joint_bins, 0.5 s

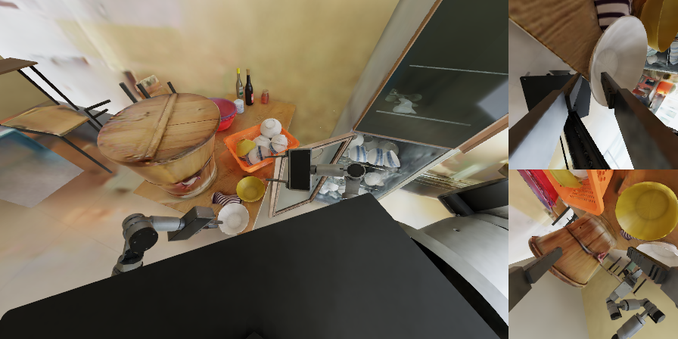R joints 101 -98 -61 -111 55 96 66, 479 -177 212, 56 74 -36, -69 18 -70, 91. L joints -85 -94 134 -127 -15 101 -57, 364 91 58, 6 -55 -83, 12 -83 55, 26. Torso joints 610. Base. Head -16 54. Camera 142 -18 701, 57 -16 -80, -29 -96 -1

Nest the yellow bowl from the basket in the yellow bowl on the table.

174 146 82 142 86 103 78 255 109 114 122 102 120 155 103 96 128 128 128 128 128 128
